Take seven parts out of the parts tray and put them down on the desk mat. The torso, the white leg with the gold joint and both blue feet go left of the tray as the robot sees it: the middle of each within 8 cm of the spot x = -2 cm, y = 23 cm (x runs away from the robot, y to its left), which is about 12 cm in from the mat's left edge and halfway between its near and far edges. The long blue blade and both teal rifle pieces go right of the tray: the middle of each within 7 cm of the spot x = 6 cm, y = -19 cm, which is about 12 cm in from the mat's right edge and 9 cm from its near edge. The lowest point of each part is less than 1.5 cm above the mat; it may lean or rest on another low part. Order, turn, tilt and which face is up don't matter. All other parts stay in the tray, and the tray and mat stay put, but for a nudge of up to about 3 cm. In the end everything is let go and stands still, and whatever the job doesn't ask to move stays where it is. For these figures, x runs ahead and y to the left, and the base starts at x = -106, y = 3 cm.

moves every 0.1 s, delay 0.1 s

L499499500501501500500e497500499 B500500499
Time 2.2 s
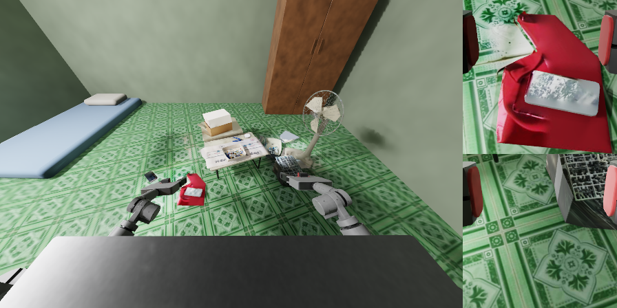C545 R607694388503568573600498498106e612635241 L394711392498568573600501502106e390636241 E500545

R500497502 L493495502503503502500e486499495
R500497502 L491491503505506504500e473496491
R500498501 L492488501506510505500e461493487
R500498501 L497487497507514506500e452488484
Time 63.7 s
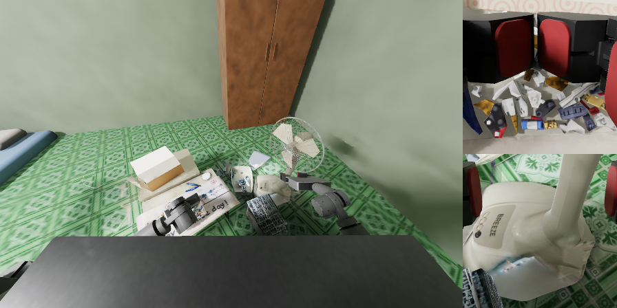C545 R603692393502568573600498499106e610631245 L421717345479592534585500553002e400632258 E500545

L500486500500500500518
L500486500
L500490500
L499491497501500500540
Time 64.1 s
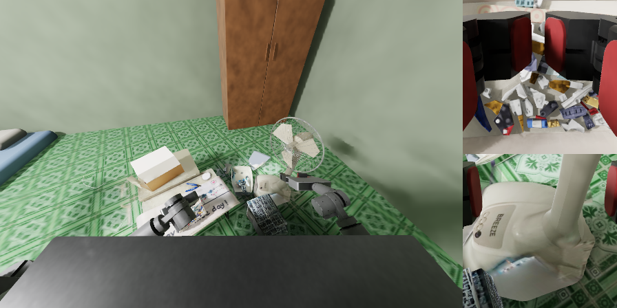C545 R603692393502568573600498499106e610631245 L419712345478591534584500554015e400632259 E500545

L497489494501500501540
L496489493501500501540
L496489493501500501540
L496489493501500501525
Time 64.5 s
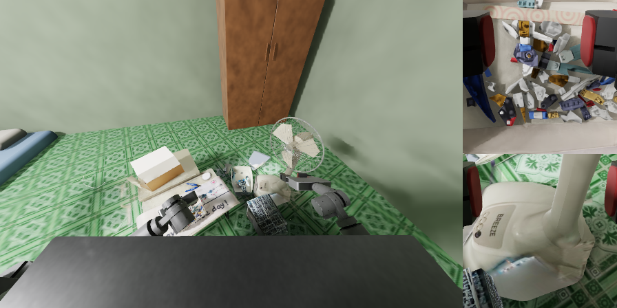C545 R603692393502568573600498499106e610631245 L420707343478591535585500553088e401632258 E500545

L496489494501500501518
L498494497501500500506
hold
hold
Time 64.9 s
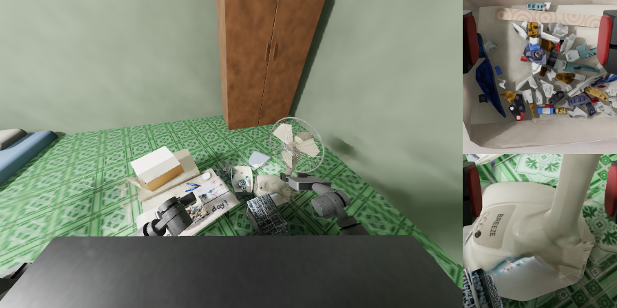C545 R603692393502568573600498499106e610631245 L418704341477590536585500553106e400632257 E500545

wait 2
L497503501501500501460
L495506503502500501460
L495506504502499501462
L495506504502499502463e502501492
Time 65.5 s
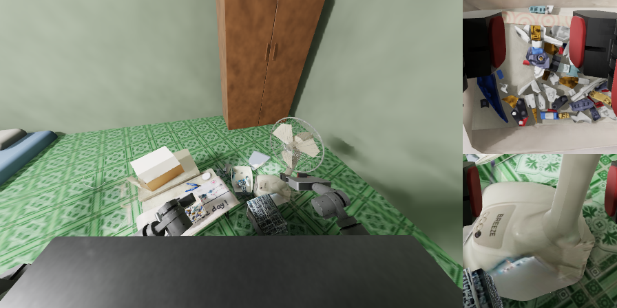C545 R603692393502568573600498499106e610631245 L417706342476589538585500553043e399633255 E500545

L495506503e502502490
L494506503502500501500
L495506504
L495506504502500501500
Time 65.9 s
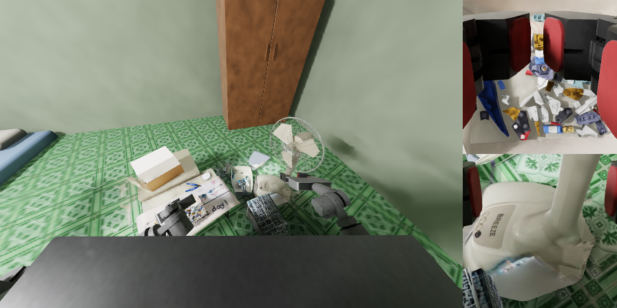C545 R603692393502568573600498499106e610631245 L415708343474588540584500554014e399633253 E500545

L497510502501500501517
L499513500500500501521e503501491
L500508500e505501492
L500507500500500500509
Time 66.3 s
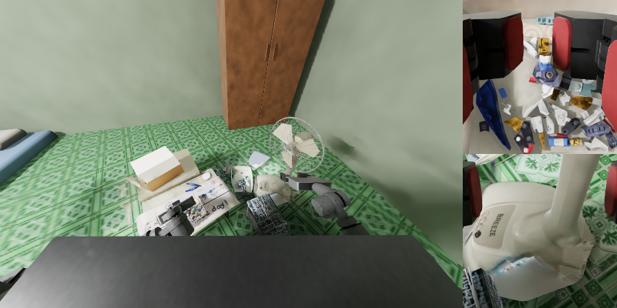C545 R603692393502568573600498499106e610631245 L413713344473587541584501554024e398634251 E500545

L500510500500500500520
L500507500
L500507500500500500506
L500508500500500500519
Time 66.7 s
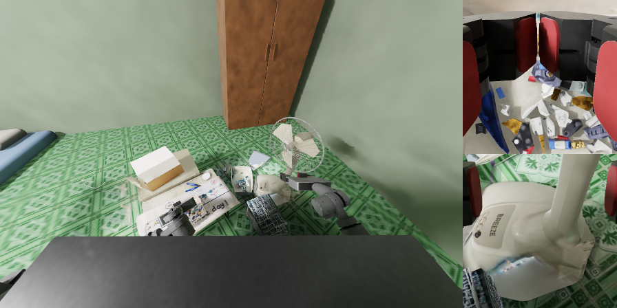C545 R603692393502568573600498499106e610631245 L413715344473587542584501554030e398634250 E500545

L500507500
L500507500500500499507
L500507500500500500513
L500505500
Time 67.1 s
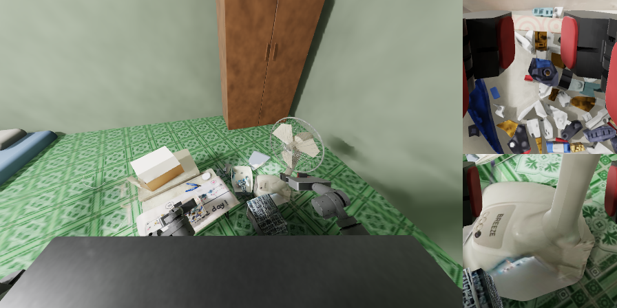C545 R603692393502568573600498499106e610631245 L413718344473587542584500554043e398634249 E500545

L500503500500500500505
L500502500500499499513
L501502498
L502502496500500500506
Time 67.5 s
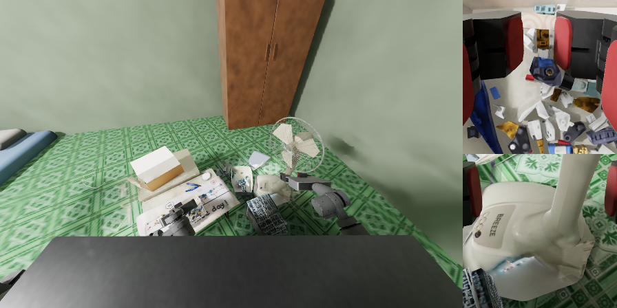C545 R603692393502568573600498499106e610631245 L413720344473587541584500554036e398634249 E500545

L502501497500500500510
L502501497
L503501497500500500507
L502501497500500500509
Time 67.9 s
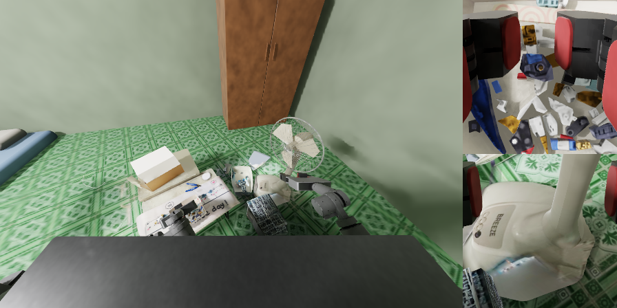C545 R603692393502568573600498499106e610631245 L414721343473587541584500554044e398634248 E500545

L502500497
L502500497500500500505
L502500497500500500515
L502500497
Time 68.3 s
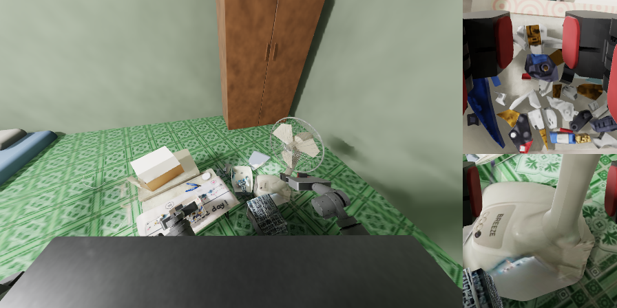C545 R603692393502568573600498499106e610631245 L415721342473587541584500554046e398634247 E500545

L502500497e505500494
L502500497500500500516e505500494
L502500497
L502500498
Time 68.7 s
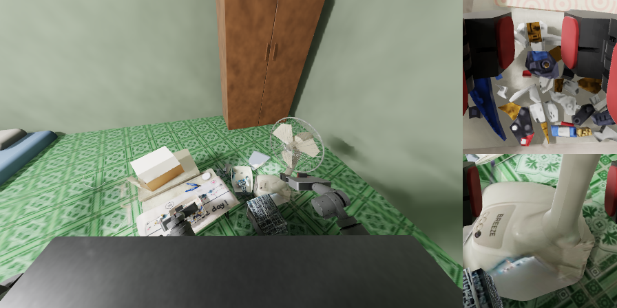C545 R603692393502568573600498499106e610631245 L415721340473587541584500554040e399634245 E500545

L501500499500500500509
L500499500500500500507
hold
L500500500500500500506
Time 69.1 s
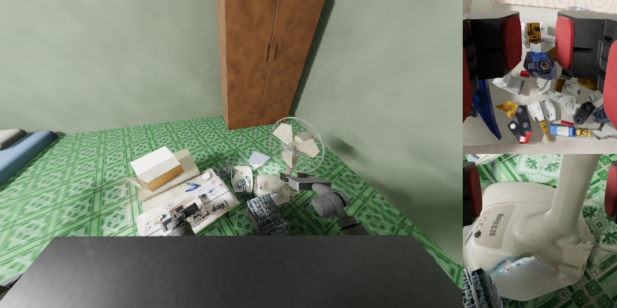C545 R603692393502568573600498499106e610631245 L416721340473587541584500554035e400634245 E500545

L500500500500500500512
hold
L500500499500500500505
L500500500500500500517
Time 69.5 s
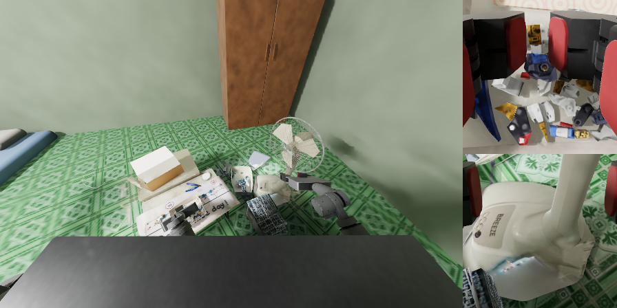C545 R603692393502568573600498499106e610631245 L416721340473587542584500554039e400634245 E500545

hold
hold
L500500500500500500514
hold
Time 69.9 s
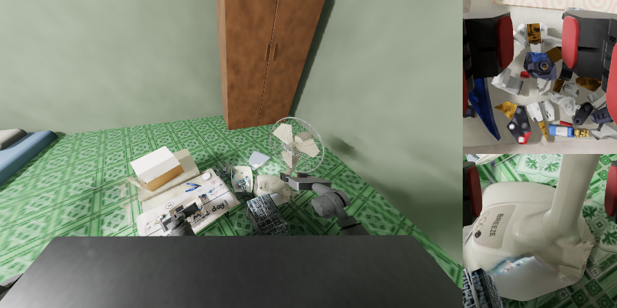C545 R603692393502568573600498499106e610631245 L416721340473587542584500554047e400634245 E500545

hold
L500500500500500500513
hold
hold
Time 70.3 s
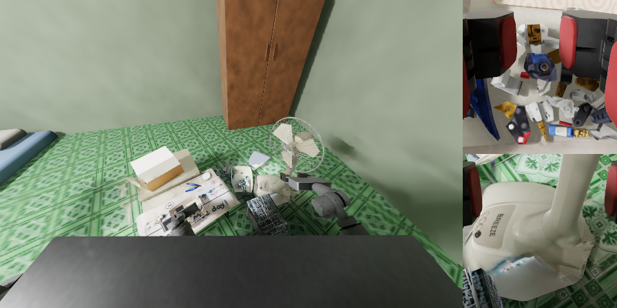C545 R603692393502568573600498499106e610631245 L416721340473587542584500554037e400634245 E500545

L500500499500500500510
hold
hold
L500499500500500500512
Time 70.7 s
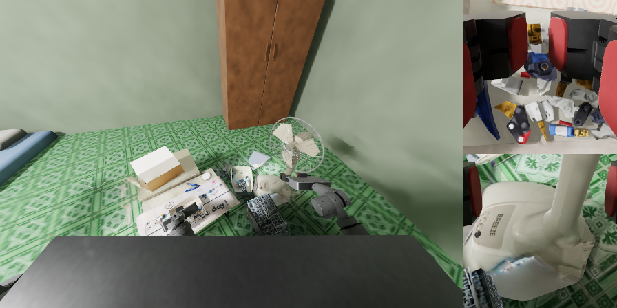C545 R603692393502568573600498499106e610631245 L416721340473587542584500554038e400634245 E500545

hold
hold
L500500501500500500509
L500500500500500500513
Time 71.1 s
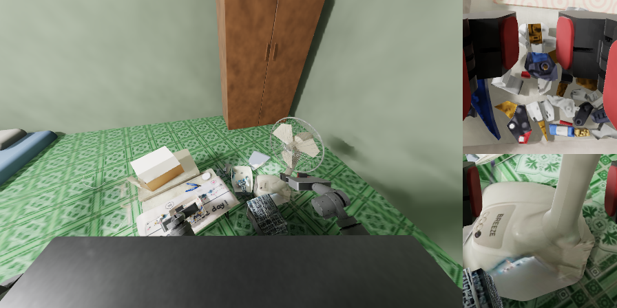C545 R603692393502568573600498499106e610631245 L416721340473587542584500554046e400634245 E500545

hold
L500500500500500500506
L500500501500500500509
hold
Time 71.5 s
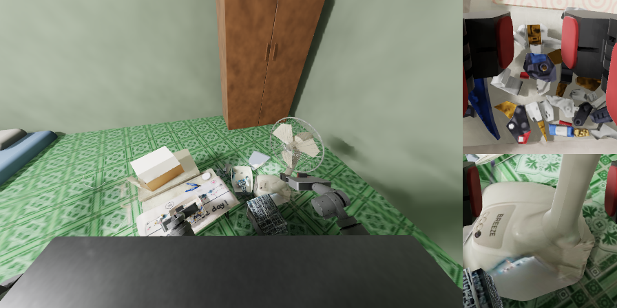C545 R603692393502568573600498499106e610631245 L416721340473587542584500554043e400634245 E500545

L500500500500500500508
L500499500500500500512
hold
L500500500500500500507
